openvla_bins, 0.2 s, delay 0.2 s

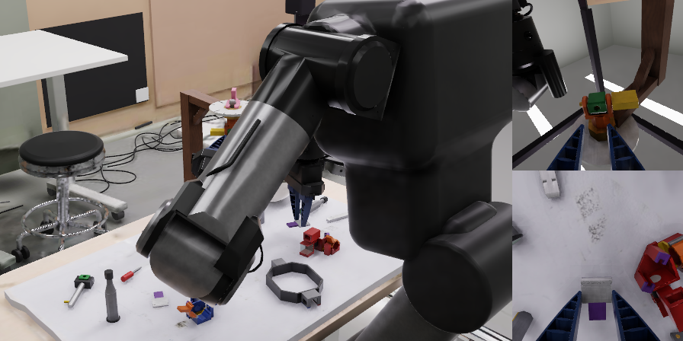R 98 109 1576, -2 93 37, 38 35 -86, 29. L -48 -57 1333, 11 -54 83, -99 -16 2, 21. Camera 768, 0 -92 -40

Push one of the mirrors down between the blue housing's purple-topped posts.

124 126 120 121 126 134 0 128 130 128 126 126 136 51
